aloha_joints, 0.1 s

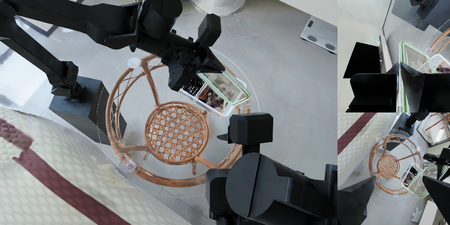R joints 25 81 100 -81 16 -28, -21 -96 312, 16 51 -84, 77 47 43, 85. L joints 9 78 58 -2 8 74, 178 -3 260, 29 -88 -37, -42 23 -88, 1. Camera -114 -41 721, 29 17 -94, 51 -86 0
[0.156, 1.370, 1.016, -0.029, 0.145, 1.294, 0.01, 0.429, 1.415, 1.751, -1.411, 0.274, -0.482, 0.99]

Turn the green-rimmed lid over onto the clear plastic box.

[0.196, 1.420, 0.923, 0.219, 0.125, 1.312, 0.00, 0.429, 1.415, 1.751, -1.411, 0.274, -0.482, 1.00]
